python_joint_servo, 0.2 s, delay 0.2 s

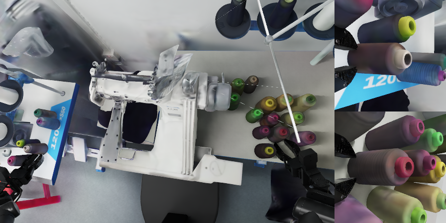R joints 22 -36 -24 -82 -13 14 46, 356 -522 28, 67 26 -70, 37 -93 0, 36. L joints 24 50 15 -42 41 -15 -47, 246 692 21, 76 -7 -64, -9 -100 0, 28. Camera 296 -195 1051, 19 18 -97, 5 -98 -17
right.servo_j([0.387, -0.628, -0.425, -1.437, -0.225, 0.248, 0.802])
right.gripper.move(0.036)
left.servo_j([0.418, 0.873, 0.265, -0.735, 0.719, -0.260, -0.825])
left.gripper.move(0.028)

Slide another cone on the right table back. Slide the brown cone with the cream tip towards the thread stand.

right.servo_j([0.213, -0.626, -0.305, -1.436, -0.195, 0.373, 0.742])
right.gripper.move(0.035)
left.servo_j([0.296, 0.889, 0.208, -0.735, 0.682, -0.187, -0.790])
